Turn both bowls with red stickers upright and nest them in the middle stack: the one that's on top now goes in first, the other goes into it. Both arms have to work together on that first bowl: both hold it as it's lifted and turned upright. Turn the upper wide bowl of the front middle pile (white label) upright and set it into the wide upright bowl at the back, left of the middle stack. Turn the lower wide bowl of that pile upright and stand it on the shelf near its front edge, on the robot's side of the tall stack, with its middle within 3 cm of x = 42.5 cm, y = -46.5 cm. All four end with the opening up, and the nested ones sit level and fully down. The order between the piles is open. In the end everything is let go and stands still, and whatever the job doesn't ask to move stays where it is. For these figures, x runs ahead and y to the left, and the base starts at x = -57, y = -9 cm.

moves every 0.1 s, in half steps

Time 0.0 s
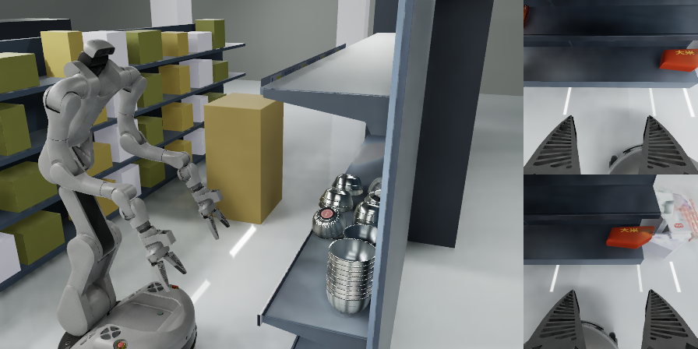C520 R416763661548587485467502406119e308657709 L453764772547587486468502405119e346657818 E500533

R501488497 L503490503 B500500503 E500498
R503478497499498496500 L508480506
R506452494497498492500 L519456512499502498500
R506434492497498491500 L529440517497504499500
R506414487498496488500 L538420525497506497500
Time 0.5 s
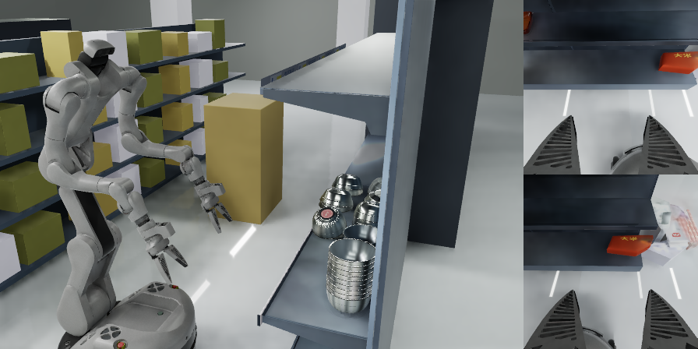C520 R419751659553583484469502405119e304657709 L456755775547587484466501406119e348656822 E500533

R507402485497494486500 L543408527499506496500
R509386482495494485500 L549394531499506496500
R511378483495494485500 L552386533497506497500
R512370481494494483500 L557380535498508494500
R514368480493494481500 L558378533498508494500
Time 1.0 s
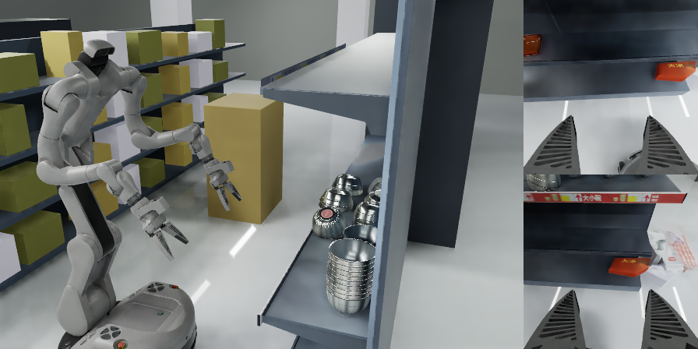C520 R422724654564575484473502404119e297656706 L467732782548586480462500408119e355653830 E500533

R513370483494494483500 L556378538499508496500
R506424492497496491500 L537426527e575420611
R507424491497494491500 L542410542504504499500e582402613
R509406488497494486500 L553386555504504499500e584390606
R513388483495494485500 L564370560503504497500e580382595
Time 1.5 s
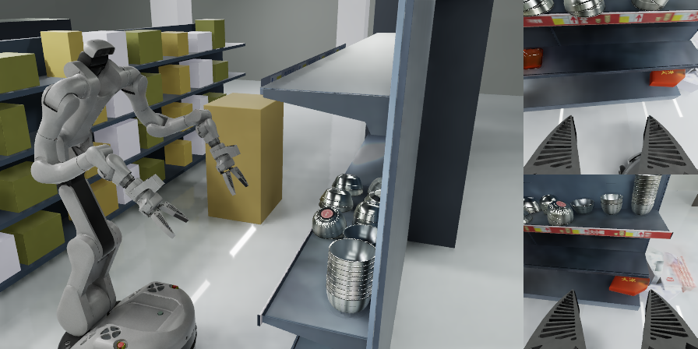C520 R426696650575565484478501402119e294656701 L475711786547584474457497410119e370638850 E500533

R511406490495496487500 L562376557504504494500e566394574
R513416489496496489500 L558396550504504492500e548412551
R511442494499496492500 L538438531502502495500
R507460495498498494500 L521464516
R502480499 L506484506e509472514
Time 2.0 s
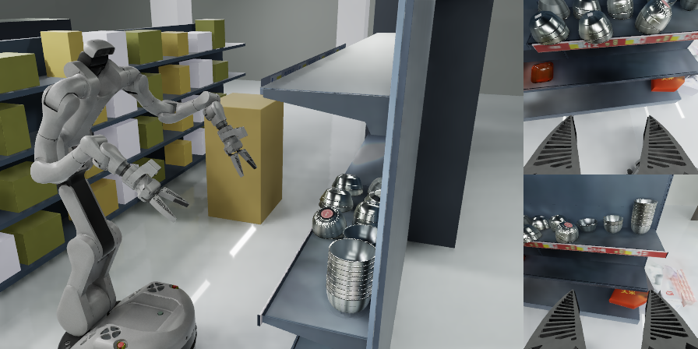C520 R428681648579559484480500402119e296656697 L484693793549583474455499411119e379623860 E500533

R500492500 L504494505e505476513
L502500506
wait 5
B505500500
B510501500
B515501500
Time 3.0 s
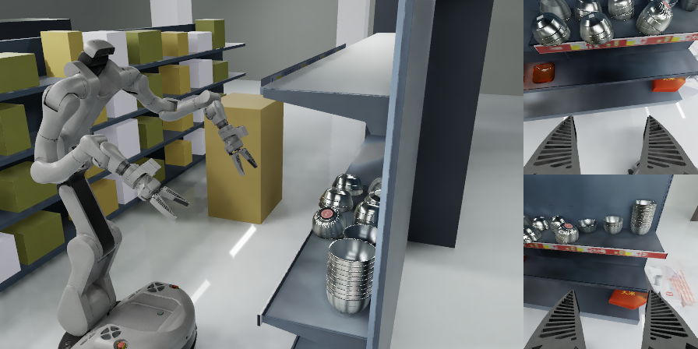C520 R428680647580558484480500402119e297656697 L486692793550583474455499411119e380620861 E500533

B519501500
B521501500
B522501499
B522501499
B522502500
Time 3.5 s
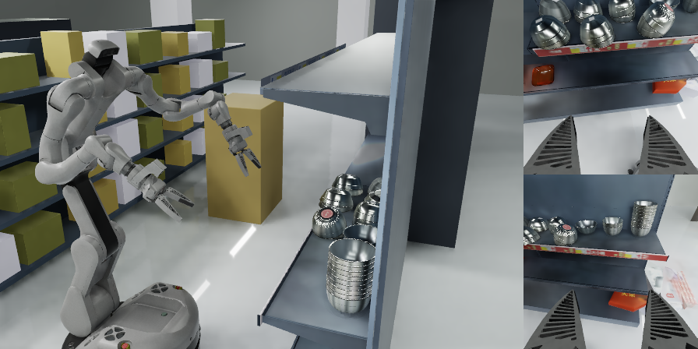C520 R434680646580558484480500402119e302656695 L491692792550583474455499411119e386620859 E500533

B522502500
B522502500
B522502500
B522502500
B522502500
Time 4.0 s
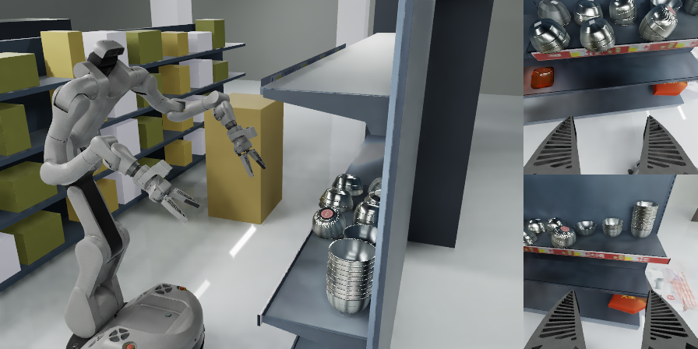C520 R439680644580558484480500402119e308656693 L497692790550583474455499411119e391620857 E500533

B522502500
B522502500
B522502499
B522502499
B522503500
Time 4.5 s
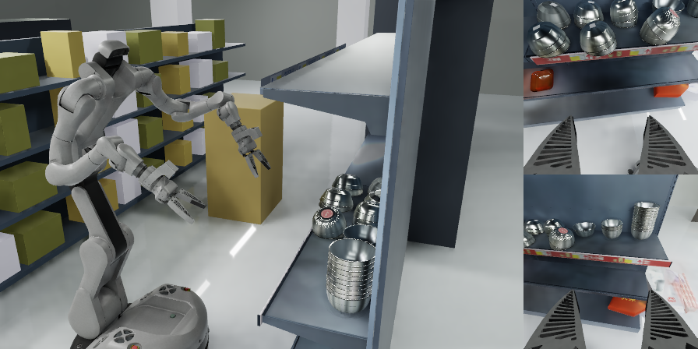C520 R445680642580558484480500402119e313656691 L502692788550583474455499411119e397620855 E500533

B523503500
B523503500
B523502500
B522502500
B522502500
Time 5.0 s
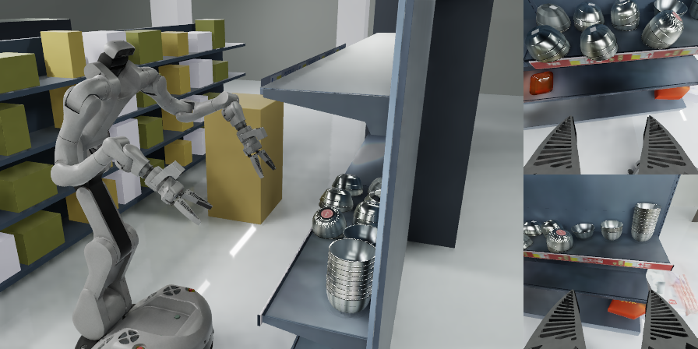C520 R451680640580558484480500402119e319656690 L508692786550583474455499411119e403620854 E500533

B522502500
B522502500
B522502499
B522502499
B522503500
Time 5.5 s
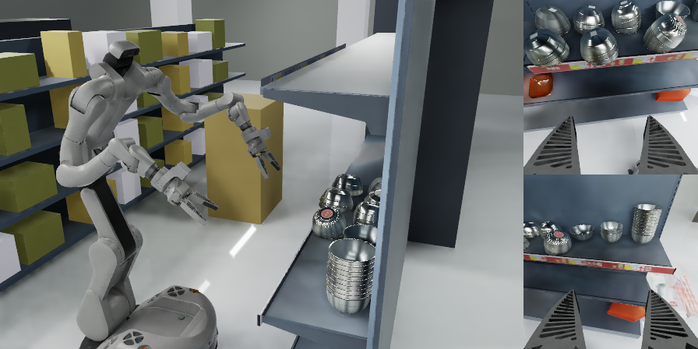C520 R457680638580558484480500402119e325656687 L514692784550583474455499411119e409620852 E500533

B522503500
B522503500
B522502500
B522502500
B522502500
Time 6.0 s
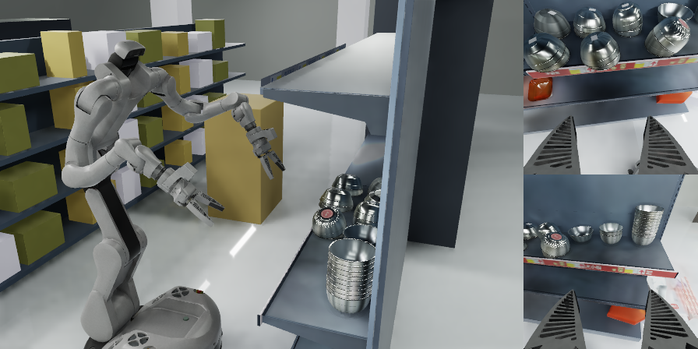C520 R463680636580558484480500402119e331656686 L520692782550583474455499411119e415620850 E500533

B522502499
B522502499
B522502500
B522502500
B523503499
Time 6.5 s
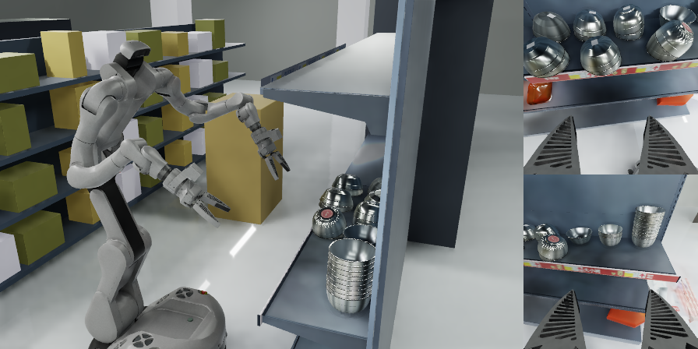C520 R468680635580558484480500402119e337656684 L526692780549583474455499411119e421620848 E500533

B523503499
B523503500
B522502500
B522502499
B522502500
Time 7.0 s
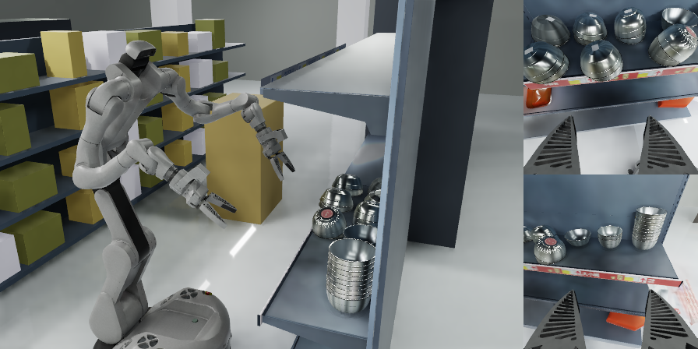C520 R474680633580558484480500402119e343656682 L532692778549583474455499411119e427620846 E500533

B522502500
B522502499
B522502500
B522502500
B522503499
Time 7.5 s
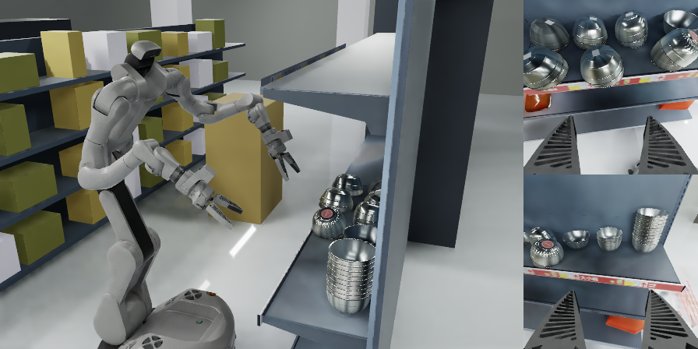C520 R480680631580558484480500402119e348656680 L537692776549583474455499411119e432620844 E500533

B522503499
B522503499
B522502500
B522502500
B522502500
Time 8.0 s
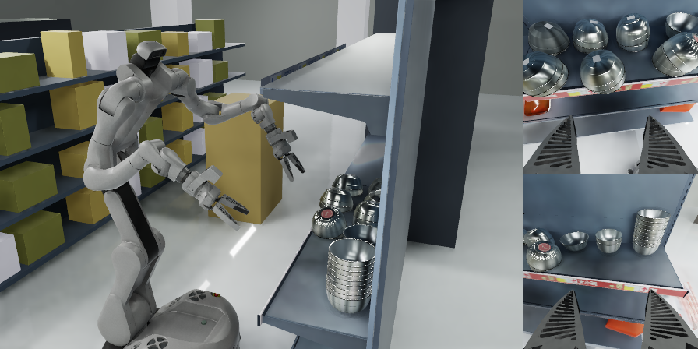C520 R485680629580558484480500402119e354656679 L543692775549583474455499411119e438620843 E500533

B522502499
B522502499
B522502500
B522502500
B523503499
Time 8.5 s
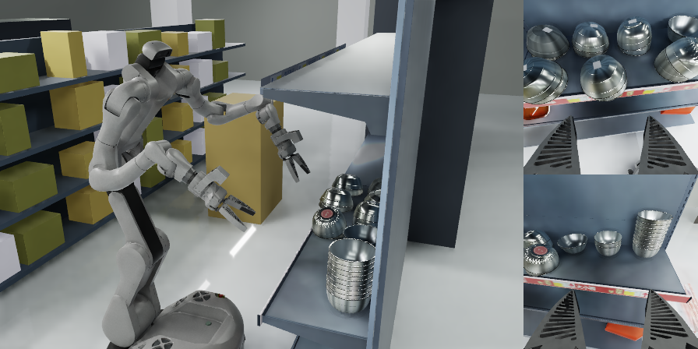C520 R491680627580558484480500402119e360656677 L549692773549583474454499411119e444620841 E500533

B523503499
B523503500
B522502500
B522502500
B522502500
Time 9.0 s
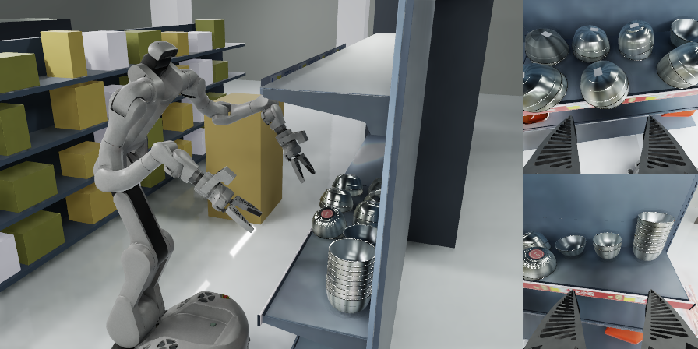C520 R497680625580558484480500402119e366656675 L555692771549583474454499411119e450620839 E500533

B522502499
B522502499
B522502500
B522502500
B522503500
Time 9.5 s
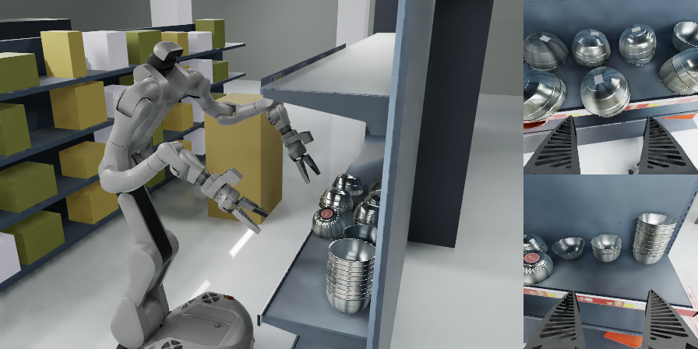C520 R503680623580558484480500402119e372656673 L561692769549583474454499411119e456620837 E500533

B522503500
B522503499
B522502499
B522502500
B522502500
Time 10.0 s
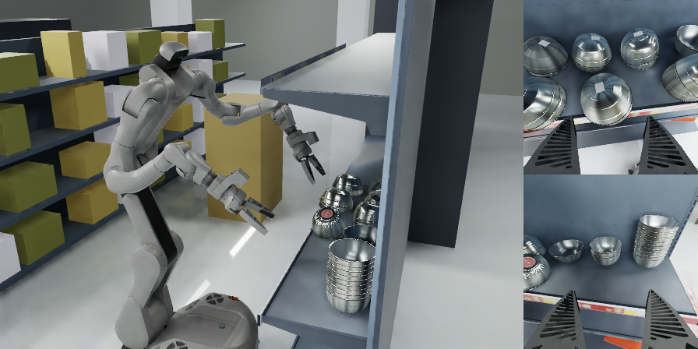C520 R509680621580558484480500402119e377656671 L567692767549583474454499411119e462620835 E500533

B522502500
B522502499
B522502499
B522502499
B522503500
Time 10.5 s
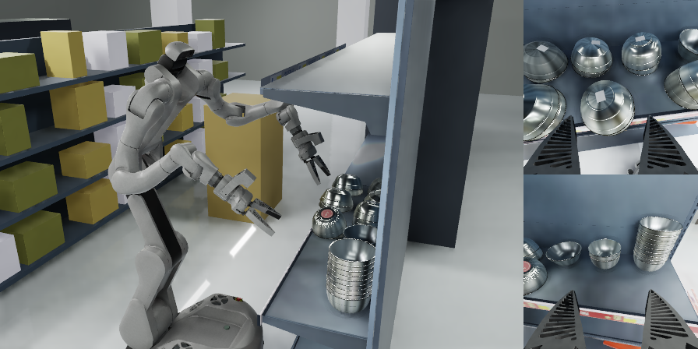C520 R514680619580558484480500402119e383656669 L573692765549583474454499411119e468620833 E500533

B518502500
B513502500
B508502500
hold
hold
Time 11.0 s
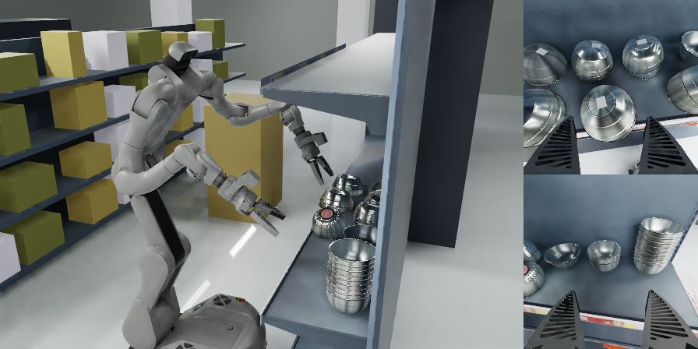C520 R518680618580558484480500402119e386656668 L576692764549583474454499411119e472619832 E500533

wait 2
L506506500499504504500
L515512499497504510500
L537514504495506517500
L550518503494508524500e596408485
L569510509494506524500e610398469
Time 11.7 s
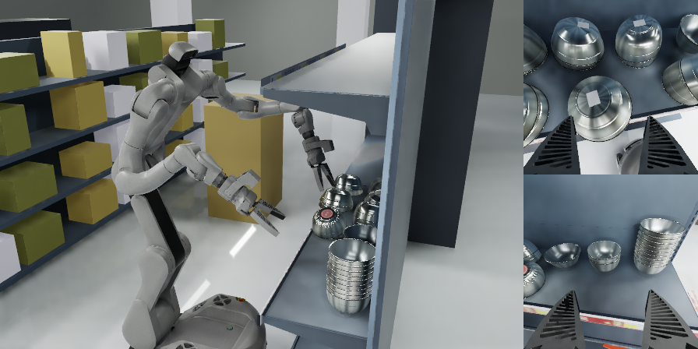C520 R518680618580558484480500402119e386656668 L577702762531589467449487415119e485610829 E500533

L584498515495504521500
L581490507494504513500
L569484492492502507500
L544498486
L527504486
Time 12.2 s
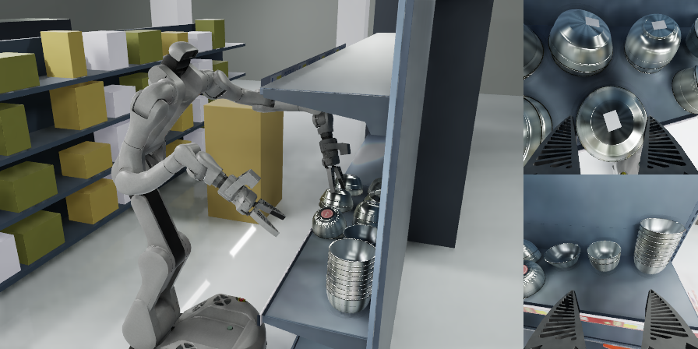C520 R518680618580558484480500402119e386656668 L589706763520591464449478417119e502600819 E500533

L507518489e510492492
Re496500489 L499522492e509492495
Re495498487 L510508499
R498502494 L506506498
L499506498
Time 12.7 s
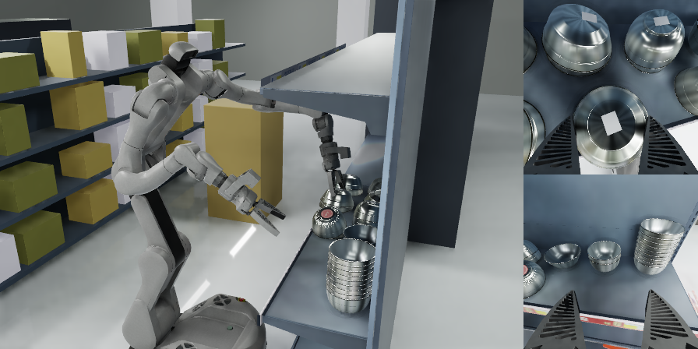C520 R518679618580558484480500402119e386656667 L589709761520591463448478417119e503599818 E500533

L500504500
L500502500502500499482
L500502500502500499482
L498502501502500499483
L498502501500500500483
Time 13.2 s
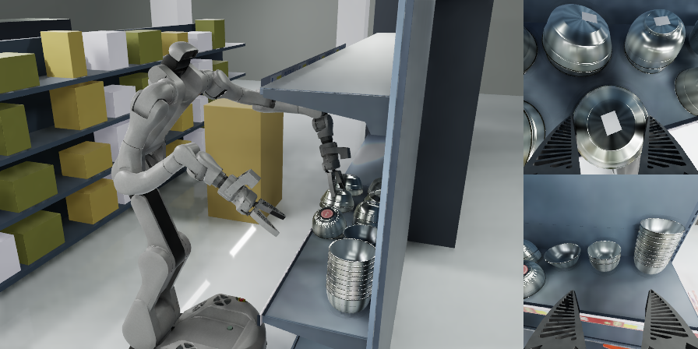C520 R518680618580558484480500402119e386656667 L589709761521591464449478417119e503599818 E500533

L498502501501500502483
R503500503506500500500 L499490504
R506498506512500498500 L501480508498500501490
R517496513526498495500 L506458511496500501490
R524494519534498494500 L508440510492500503490e502460512
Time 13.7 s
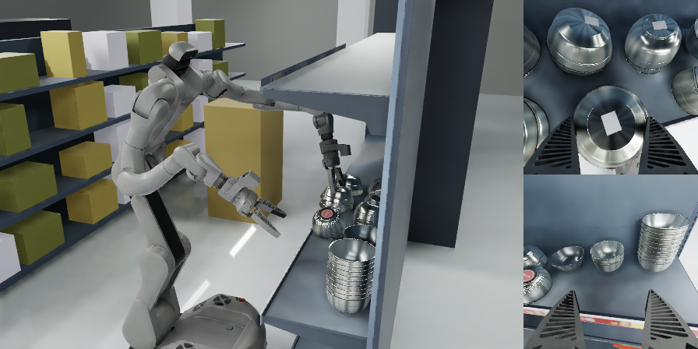C520 R519680620581559491480512403119e390657666 L589705763519591462449476417119e503597819 E500533

R532492523544498493500 L510432503490498501490e500458513
R535488528550498491500 L511426496487496500490
R537490525554500491460 L500424470480494505490
R538494523556500491460 L490422448469494509490
R540496522556500491460 L482422432458490513490
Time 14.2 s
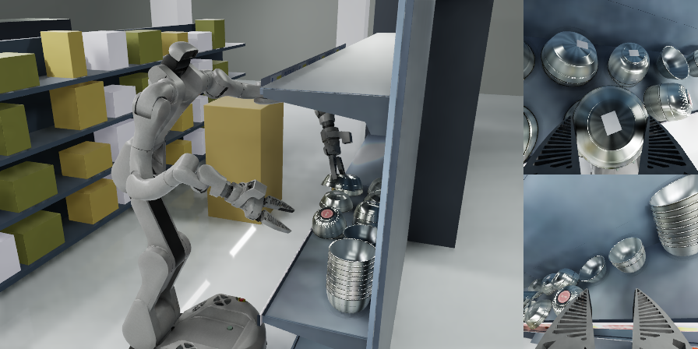C520 R526678626585551515484551416075e400657659 L589690758517585450453462420119e502591821 E500533

R542494528556498491463e542496474 L479422423452488515490
R542498528550498493472e534496477 L471432413447486519490e489504510
R542502521546500492493 L466440406444486520490e486516509
R548508534550500491500 L474452409447486517490
R555508548554498489500 L468466405447486517490
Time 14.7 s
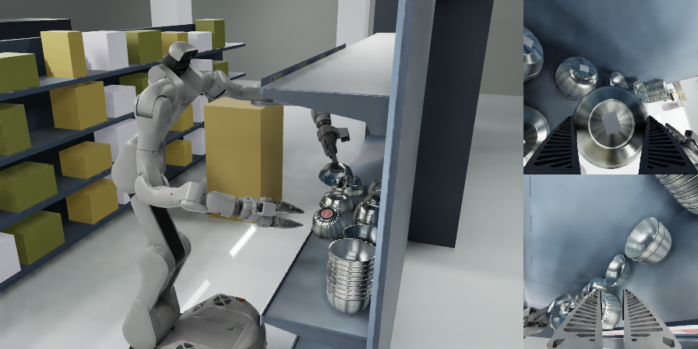C520 R537679635588530537490587452037e410656655 L582670732514551415472420447118e498596823 E500533

R564510554556498491500e532494489 L457484381442486521490
R568512554558498490500e534492482 L449500363436484523490
R562524542554500491500 L440512345430484525490
R563518545552500490500 L436516338428484526490
R560514542543498491500 L440516345434486524490
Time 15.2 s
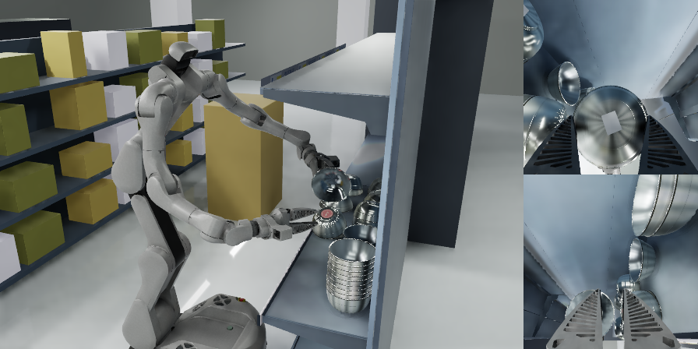C520 R552684649588502547499600498037e421655653 L570670697522501402494400497118e493621815 E500533

R555512540540498492500 L448516355439486520490
R543504525528500494500 L465508391454488514490e479590399
R531500516518500496500e536486487 L474504422468492511490e485560416
R516496509508500497500e516492490 L490496461483496506490
R506498494 L496498484
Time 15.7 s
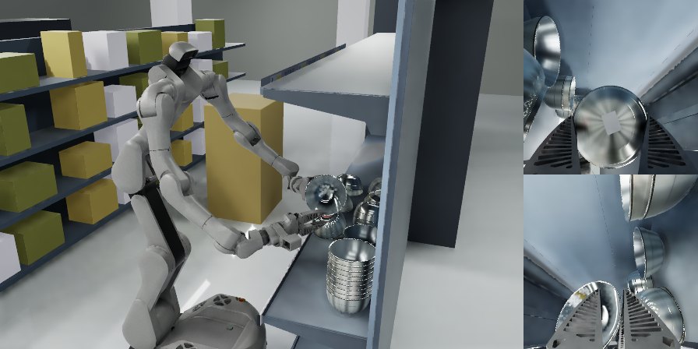C520 R559686654588491546502599516037e431651651 L562673677530477407503403525118e489638797 E500533

R504494499 L504490499
R501496504 L502494499
R501496502 L502494499
R501496502 L502494499
L500496500
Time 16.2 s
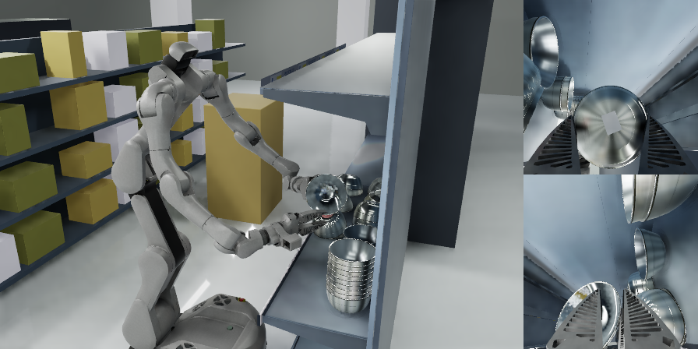C520 R559686654588490546502599516037e431651651 L563672676530476408503403526118e489638797 E500533

hold
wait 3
R505502509
R509506518502500499500 L500500500
R515508529504502499500
R517506536506502500500
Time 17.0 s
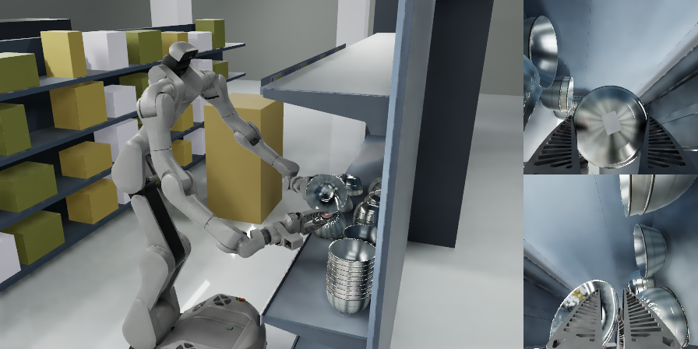C520 R561686658588489545503598518037e432651653 L563672676530476408503404526118e489638797 E500533

R514506533
R510508528
R507506521
R507506521
R506504517
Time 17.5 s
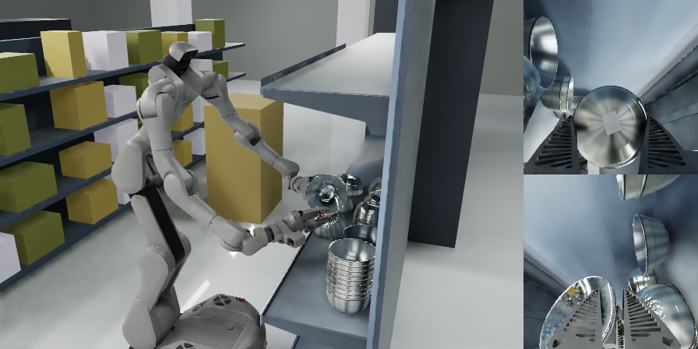C520 R564687664589488545503598520037e433652657 L563672676530476408503404526118e489638797 E500533

R503504514
R500504506500500500463
R499506503500500500463
R499504503500500500482
hold
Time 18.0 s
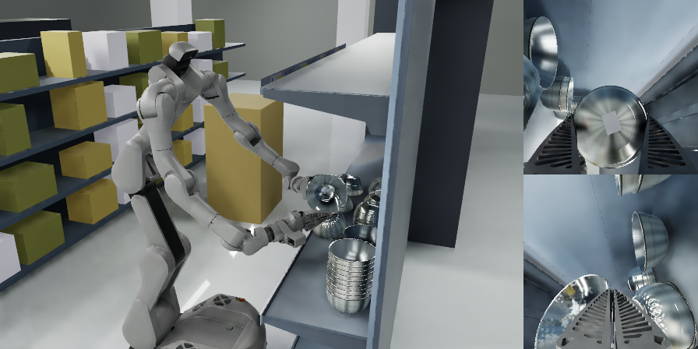C520 R564688665589489545503598520004e433652658 L563672676530476408503404526118e489638797 E500533

hold
hold
L499502504500500500514
L499502509
R501500497498500501497 L493504532
R501500496494502502497 L488508555
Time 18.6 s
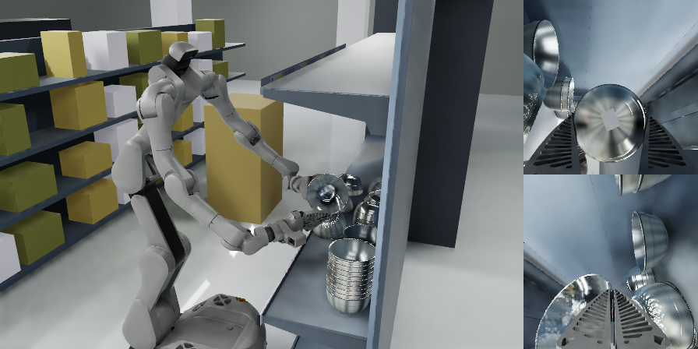C520 R564688665589490545502598518003e432652658 L562673680530476408502404526119e489637799 E500533

R505502483480506505497 L490510574
R506504475467508510498 L492512579
R509502465454512514498 L502510582513502495500
R512500462445516518497 L510510581525504493500
R516494460440518517498 L515506584546508486500
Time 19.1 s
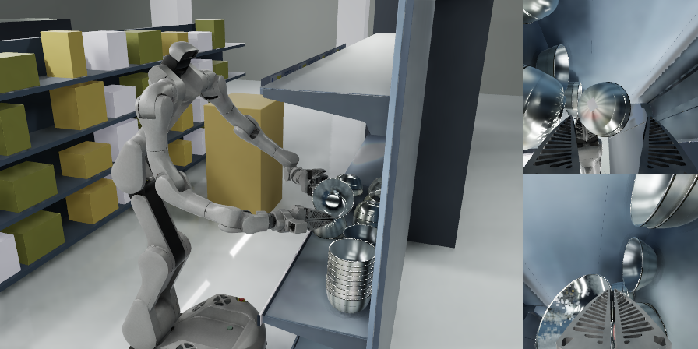C520 R568690657592517535490598480003e424655666 L563675699527486405499401514119e487630811 E500533

R517492460438518518498 L518506587561512480500
R519486465440516517498 L521504594573514474500
R523482468446514515498 L524506596582516473500e493388575
R528486473456512514498 L526510595582516473500e499400551
R535488475462512512498 L520520591578516474500
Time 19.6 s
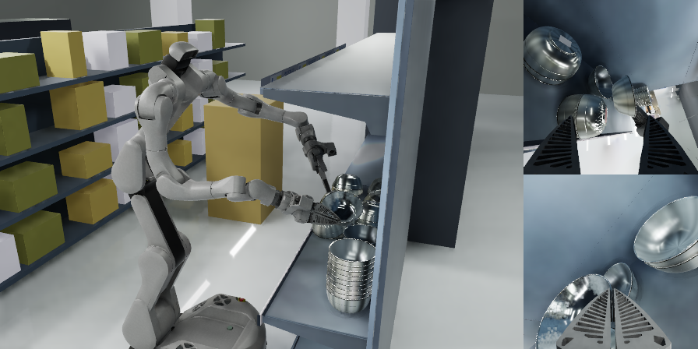C520 R573690649590543509471575441003e422655674 L569678722519544412476415453119e487607829 E500533

R546484475463510509498 L529528594573514474500
R552484473465510508498 L541532598572514474500
R554488472467510508498 L545548603573514474500
R557490475469510507498 L552548603573516474500
R554490479473508508498 L550548592568514476500
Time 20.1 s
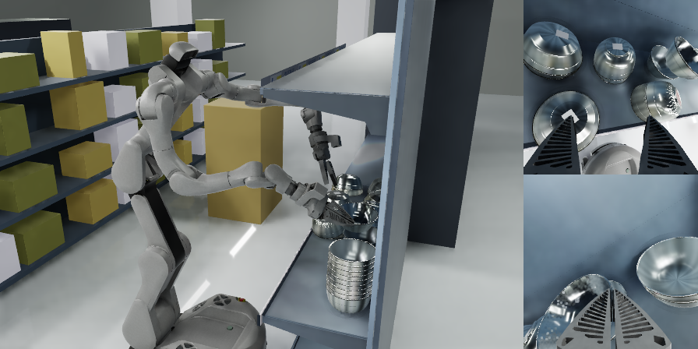C520 R585689643586550489460551424003e431652676 L579692749525585454455468417119e493596828 E500533

R550490480477506506498 L549542578561512476500
R537490485482506504498 L534532554545510482500
R526492489488504502498 L522522532530508489500
R513494495 L512510515515504495500
R507494495 Le506488498
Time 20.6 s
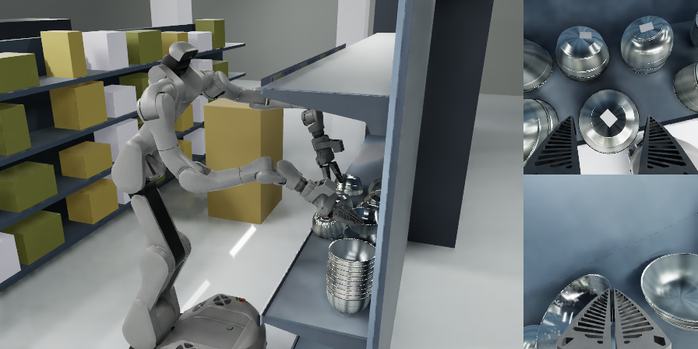C520 R591689641584551481456541420003e438650676 L585700759532592479447499415119e498598824 E500533

R503496497 Le501486502
R501496497 L507490502
L504492501
L502496499
hold
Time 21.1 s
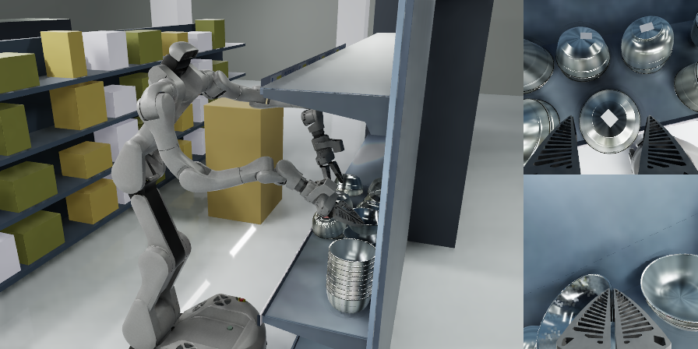C520 R592689641584551480456541420003e438649676 L586699760533592479447499415119e498596824 E500533

hold
R500506500 L500504500
R501512502 L502508499
R497528503502502499498 L504514501
R495538504 L506518500e507492495
R493544505503502501498 L506524498e509492495
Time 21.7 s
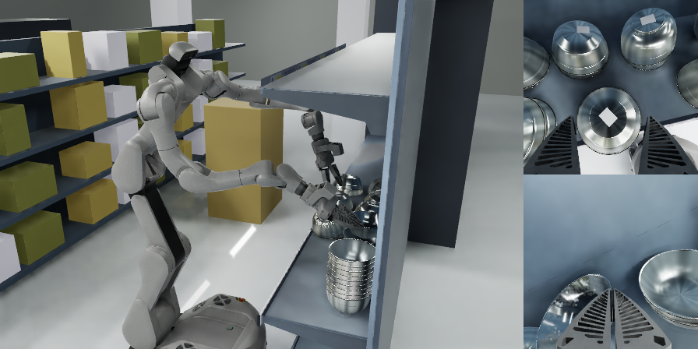C520 R592693641584550479455542421003e438650676 L585703759532592479447500415119e499596823 E500533

R493544505 L515516499
R495536504 L513518500
R495532504 L506522500
R496526501 L504524499
R496526501 L504528499
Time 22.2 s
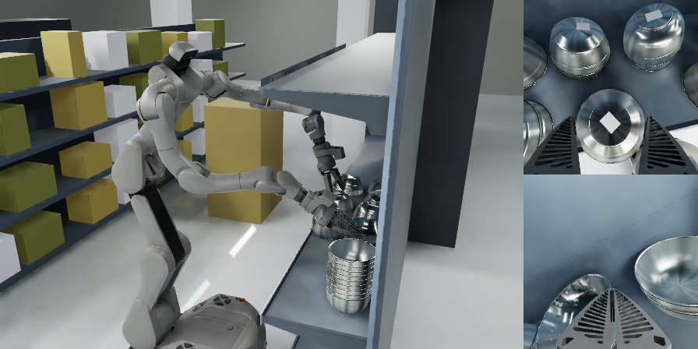C520 R591699641584551479455542421003e437650676 L587708759533592479447500415119e500597821 E500533

R496522501 L502530499
R496520501 L502528499e507500491
R498516501 L500522500e508498493
R496514501e496504489 L506508500
R499508503e496504489 L504504501
